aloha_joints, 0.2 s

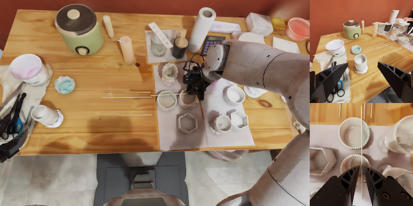R joints -137 72 96 -91 77 -4 44, 438 -210 67, -1 21 -98, 100 6 0, 13. L joints 130 -63 -167 -129 -16 49 -83, 257 405 192, 75 -32 -58, -41 -91 -2, 90. Camera 146 1 721, 34 -7 -94, -3 -100 7
[2.268, -1.099, -2.914, -2.260, -0.272, 0.853, -1.449, 1.00, -2.399, 1.253, 1.682, -1.597, 1.345, -0.074, 0.766, 0.14]

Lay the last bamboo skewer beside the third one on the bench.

[2.268, -1.099, -2.914, -2.260, -0.272, 0.853, -1.449, 1.00, -2.426, 1.251, 1.681, -1.592, 1.341, -0.078, 0.746, 0.15]
